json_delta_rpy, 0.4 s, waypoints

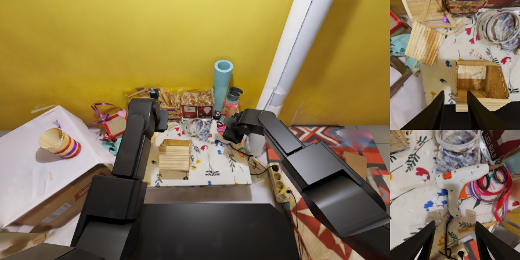R 569 -103 107, 25 23 -94, 88 -45 13, 53. L 541 174 199, 21 0 -98, -3 -100 -1, 30. Base. Camera 217 28 746, 50 1 -87, 0 -100 -1

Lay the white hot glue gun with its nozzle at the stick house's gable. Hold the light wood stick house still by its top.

{"right": {"position": {"x": 0.1, "y": 0.1, "z": -11.7}, "grip": 0.52}, "left": {"position": {"x": 0.7, "y": -0.2, "z": -9.7}, "rotation": {"roll": 0.0, "pitch": -0.4, "yaw": 0.0}, "grip": 0.29}, "base": {"forward": -0.1, "left": 0.0, "turn_left": 0.0}}
